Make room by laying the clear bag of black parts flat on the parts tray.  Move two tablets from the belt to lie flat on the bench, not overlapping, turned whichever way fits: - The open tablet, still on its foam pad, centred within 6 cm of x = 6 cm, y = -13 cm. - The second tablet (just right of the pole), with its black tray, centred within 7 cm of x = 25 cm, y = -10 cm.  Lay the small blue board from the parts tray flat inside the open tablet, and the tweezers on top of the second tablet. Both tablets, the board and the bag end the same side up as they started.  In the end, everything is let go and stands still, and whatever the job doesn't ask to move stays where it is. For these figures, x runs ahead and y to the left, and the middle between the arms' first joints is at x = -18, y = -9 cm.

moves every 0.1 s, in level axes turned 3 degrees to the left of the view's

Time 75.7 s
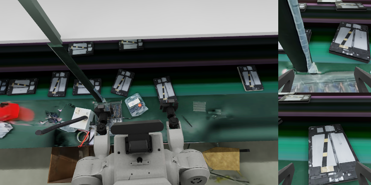C566 R574650325498536593600502502089e571639165 L453649323501535594600499500089e459638163

R502502493501495497500 L498502495498499498500
R505501486502490494500 L496502492497497496500
R510506476501486490500 L493505483494494494500
R513506477500487490500 L496505487496495495500
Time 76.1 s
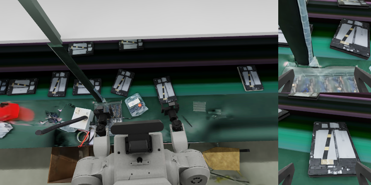C566 R575653319487536592599495515089e581635160 L452650319499540592600494503089e461637161

R512506470500481487500 L495506484495494494500e505494488
R512508462496476481500 L492508479492493494500e502492486
R516511452492471475500e590453477 L491507474491493494500
R519515445484472472500e593446481 L489509471489495498500
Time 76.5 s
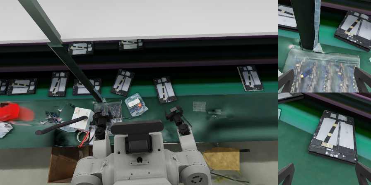C566 R578656308474544586590480538089e601626153 L449653310495550586599488512089e463634155

R520516439478473471500e593441487 L489510471487497500500e491490484
R521516435471479476500e580444490 L491509472485503503500e471492487
R523517431466484481500e568448493 L491508473484508505500
R522516432464492491500e546458490 L488508474483510507500
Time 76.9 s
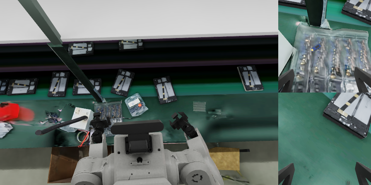C566 R585662288471574561576479562089e620613149 L446658298496568573599494510089e455630150

R519513438467500500500e525469489 L490507474483510506500
R511508461480504504500 L492505481487508504500
R504505476489504505500 L492504484489508504500e402476506
R502502489495502503500 L496504488491506503500e424480506
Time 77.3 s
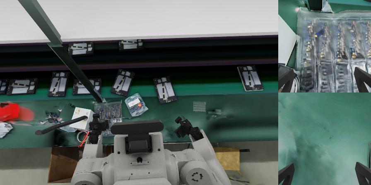C566 R590665273469587539579500562089e626605145 L444660292499577564600498504089e437627150

R502499498e494502497 L497503491493505502500e446485506
R500498501e495503499 L498501495496504502500e467490505
R500498502 L498500499
R501498503
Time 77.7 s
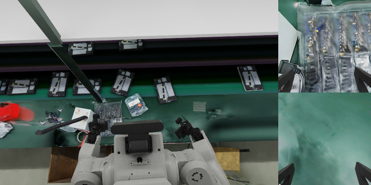C566 R590666271469587538579502561089e624606144 L443660291500580560600501499089e423623151

R501497503
R500498502
hold
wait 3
R502500501500500501500 L500499503501502500500
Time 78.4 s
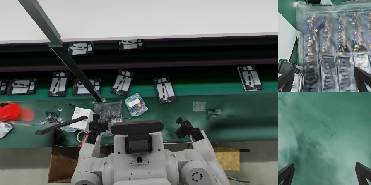C566 R590666272469587538579501561089e624606144 L443660290500580560600500499089e423623151

R505500502499500502500 L501499506502505500500
R510501504498500503495 L502498512504510500494e449483515
R514502506497500504495e498509507 L500498517506514501494e432475523
R516502507497500505493e496511507 L501498520507518502492e424469529
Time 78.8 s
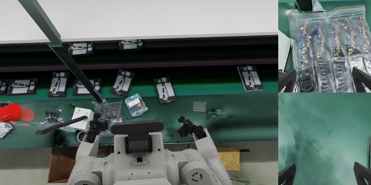C566 R594666273465587535578507562084e626607147 L445660294508577564599499489082e412619155

R516501509498501505500 L501498523508520502495e425466534
R515502506498501504493 L502499524508522503493e427464540
R515502506499501503495 L501500525507524504495e429463546
R516502506500501501493e494509505 L499500527504526507493e431463555
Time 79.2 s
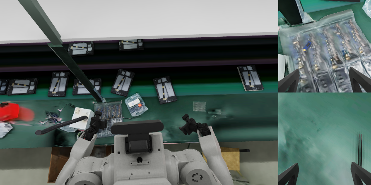C566 R600666275461586533579512561075e626609149 L447660299520573565595501470073e393611164

R516502506500502500500e490512504 L498501528501527509495e434462563
R515501508501503499493 L496503529498528512493e437462573
R514502506501503499500 L494504530495528514496e440460581
R516502506502503498494 L491506530491527515493e446460587
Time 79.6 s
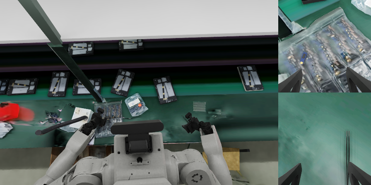C566 R606667278463586536581511558067e623612151 L449662304530576557585505448064e379603180

R517502506503503497500e487511501 L488506531488527517495e453461591
R516503506502502498493e485513502 L484507532485526518493e462465592
R514503506502502500495 L482509533483526518495e470469593
R514502506501502501493 L480510534481526518493e477472594
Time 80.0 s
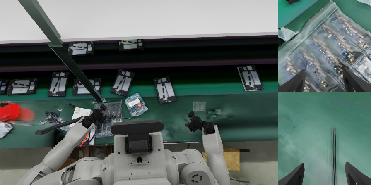C566 R612668281466586539583507556059e620616152 L450664309533583545574507433055e372599196

R517501506 L478512536480527519495e482474596
R512501505e494509506 L475510536481526518500e485474591
R508501504501500501500e490510505 L473509535482524518500e488475586
R504500504 L472507532484520516500e489476575
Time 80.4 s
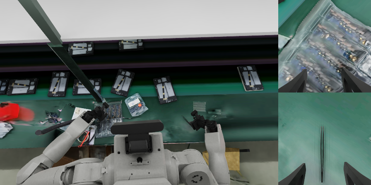C566 R617668283467585540583506556055e619618154 L451667312534588534564505423051e370597207

L472504529486517515500e490477565
L472502526488513513500e492479555
L473499523491510512500e493481544
L475497520493507510500e494484535
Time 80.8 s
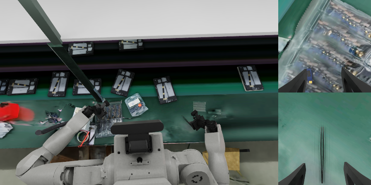C566 R617668283466585540583506555055e618619154 L449669314531592523556502417051e369595217

L479496518496505508500e495487526
L484495515498503505500e497490516
L489494512
L494496506
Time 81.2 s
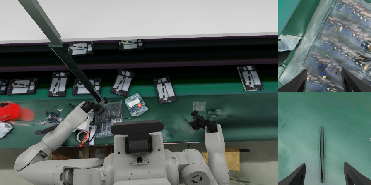C566 R617668283466585540583507555055e618619154 L445668319527594520552503415051e368592223

L496500500
L497500500
L497500500
L498499501
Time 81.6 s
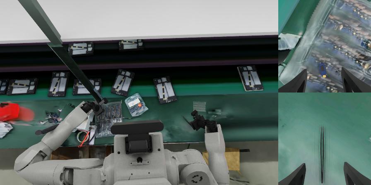C566 R617668283466585540583507555055e618619154 L444668319527594520552503415051e368592222

hold
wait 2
R497503501500500500491 L498503500502502499492
R495506503501500500491 L497506500504505497492
R492513505501499500480 L494513498501508498484
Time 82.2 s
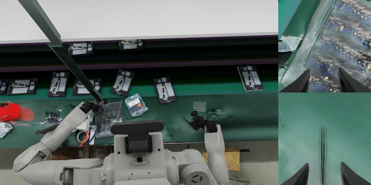C566 R616669283466585541583507556043e617619154 L444669319530593521548504412040e367591222

R488518508501499501485 L491517498497508500488
R492523507500500500489e484515509 L494521500497500502493
R496525505e483515508 L498519506499493503500
R497522503499501499500 L504518503500493502500
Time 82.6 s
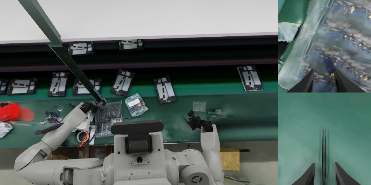C566 R613678285465584541583507556028e613624156 L439677319525595519549504413030e368592223

R498517501 L508515499500496500500
R502509502 L505510497e502502502
R502505503 L503507498e499498504
R502503502500501499471e494504502 L502505497499500499478
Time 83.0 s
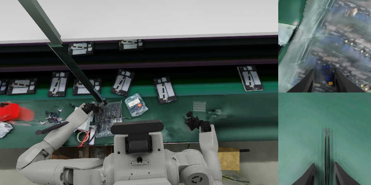C566 R612681285464585540582508556021e611625157 L441679319525595519551504414025e369594223

R503503501500501499472e494504501 L502504499500500499478
R503503501500501498486 L501505497499500500489
R503503501500500498493 L501505496
R504503501500500498493 L500505496
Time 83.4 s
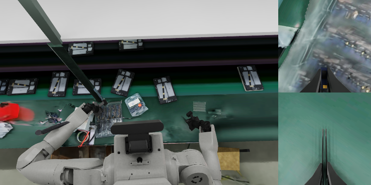C566 R612681285464584540582509556007e611625157 L441679320526594520551504414009e369594223

R504503501500501498493 L500504496
R503498501 L501499497
R503493502 L501494497
R501483503 L502484498
R497475503 L503475500
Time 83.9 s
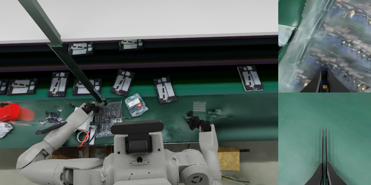C566 R613680285466585540584507554007e611625157 L441679319524595519552504414009e369594223

R496475503 L504474503
R496481502 L501478507
R496490501e496503502 L501486506
R496495500e495504501 L502491503e497493503
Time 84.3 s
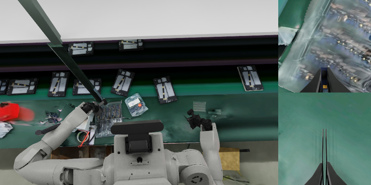C566 R613673286467585540583506555007e612625158 L442673318525595517551502414009e367591224

R497497500 L502493503e497494503
R496497500 L501493505
R497497500 L501493506
R497497501 L502493505
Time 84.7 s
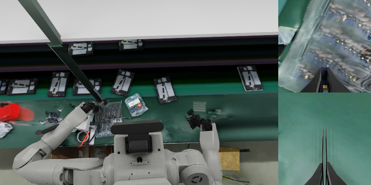C566 R613673286467585540583506555007e611625158 L442672318525595517551502414009e367590224

R497498500 L502495503
R498498500 L501496502
L500498501
hold
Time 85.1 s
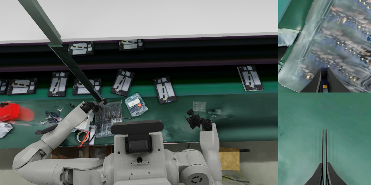C566 R612673287466585540583507555007e611625158 L442671318525595518551503414009e367590225

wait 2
L511496504500499500500
L522493507500498499500
L545488513501496497500
L566486516501495495500
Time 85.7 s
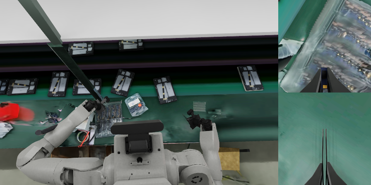C566 R612673287466585540583507555007e611625158 L450669321526595520555503416009e369593228

L577488520500493493500e515494564
L584487529501489492500e522496573
L597488536502486489500e534512572
L613490540502483485500e547528571
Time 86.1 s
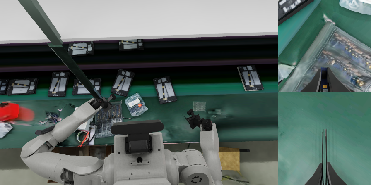C566 R612673287466585540583507555007e611625158 L464667326530592524561500421009e373595238

L630493539503483480500e559543566
L635493537504484478500e566551558
L629494535505484479500e570552549
L623499532505485480500e574552541
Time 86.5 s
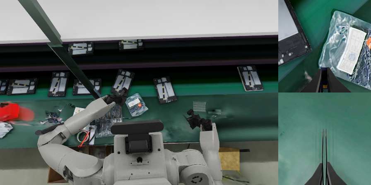C566 R612673287466585540583507555007e611625158 L495665337542584534571492430009e387606252

L622501529505487484500e581551540
L623501528505489488500e589548541
L625501528503492495500e600541548
L627499530502494501500e611533555
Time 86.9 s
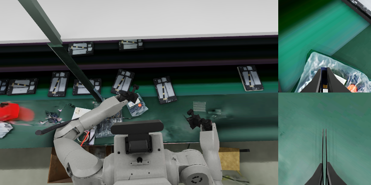C566 R612673287466585540583507555007e611625158 L519667344546579540576489436009e404616261

L631498532499497508500e624521564
L636497533497499514500e639510570
L639499533494501519500e651497573
L644499533493503523500e664484574
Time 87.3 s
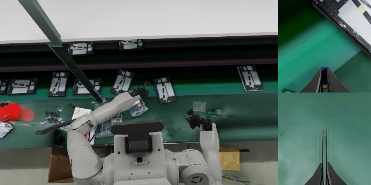C566 R612673287466585540583507555007e611625158 L538669351540583540579492439009e424620272

L642505531493504523500e664475570
L640510530493505523500e665465565
L627514525494505520500e650462557
L614518521496504517500e635459549
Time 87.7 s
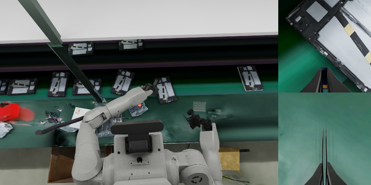C566 R612673287466585540583507555007e611625158 L557673356532588535579496438009e445618283

L595515517497504515500e613459542
L576511513499503512500e590460536
L557505511500502509500e568467527
L540499509501502505500e546476517
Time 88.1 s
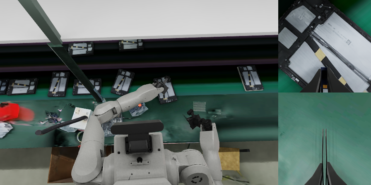C566 R612673287466585540583507555007e611625158 L573671357529590533576499435009e461613289

L500500500500500500500
L500500500500500500500
L505493497
L499503500
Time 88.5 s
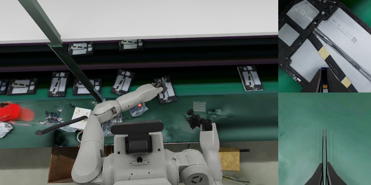C566 R612673287466585540583507555007e611625158 L571673357528590532577499436009e460612290

L500503500
L501502499
L500502499
L500503498
L500502499
L505500500
L509500501500500502500
L515499500501501503500e515485512
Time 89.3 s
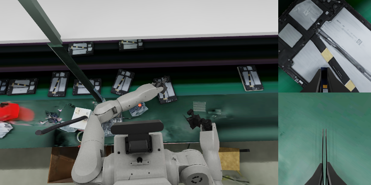C566 R612673287466585540583507555007e611625158 L571675358526591533578501437009e462612291

L520498498501501503500e517480516
L519493503
L516491506501500500500
L509500501e508485510
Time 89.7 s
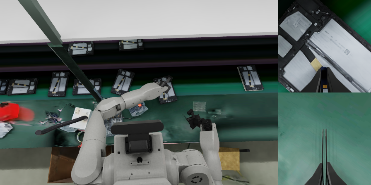C566 R612673287466585540583507555007e611625158 L577674358524591534577503436009e467606295

L506506499501501501500e505485511
L503506501
L504498507
L502503502
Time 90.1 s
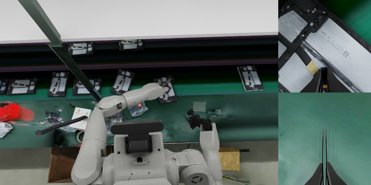C566 R612673287466585540583507555007e611625158 L578676359523591534577504436009e469603297

L502504499e503494504
L502503498e503494504
L502501499
L501501500
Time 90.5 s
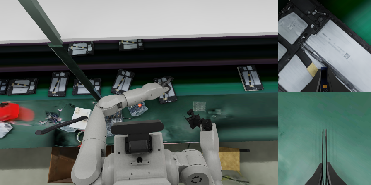C566 R612673287466585540583507555007e611625158 L578676359523591535577505436009e469601298

L501501498
L502501497
L501501497
L501501498
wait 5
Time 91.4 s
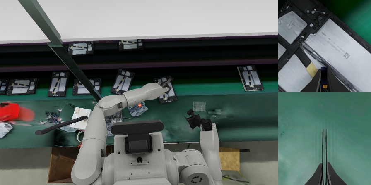C566 R612673287466585540583507555007e611625158 L578676359523591535577505436009e469601298

L500500500500500500516
L500500500500500500516
L500500500500500500510
hold
